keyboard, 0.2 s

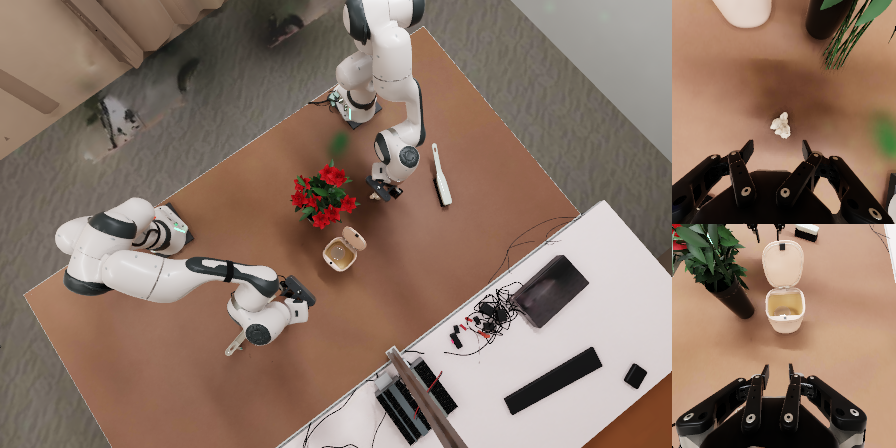R -131 1247 -69, 25 92 31, 72 4 -70, 37. L 199 1366 346, -11 99 -5, -67 -3 74, 81. Camera 1472, 0 99 14, 100 0 0

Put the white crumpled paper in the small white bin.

R> x1 L> a3 f22 s1 e1
